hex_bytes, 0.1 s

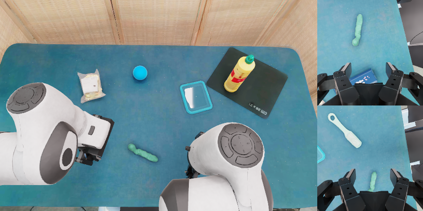R 112 647 75, -5 100 5, -28 3 -96, 64. L -163 664 119, 17 98 -8, -26 -3 -96, 65. Camera 857, 2 93 36, 100 -2 0

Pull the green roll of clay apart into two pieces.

78780A8848057F182C48381E7BE8747F982B828483
